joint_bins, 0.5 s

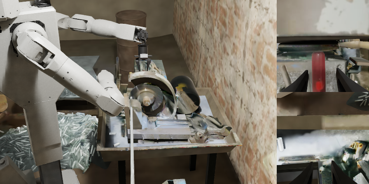R joints -47 -26 89 98 42 -7 74, 409 61 114, 5 6 -100, 37 92 8, 27. L joints 69 30 -77 -80 6 24 79, 625 -3 345, -14 -35 -93, -93 37 0, 43. Camera -171 -1661 1260, 36 79 -50, 91 -42 0

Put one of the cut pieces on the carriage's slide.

135 91 129 139 124 135 118 92 128 128 128 128 128 128 128 122
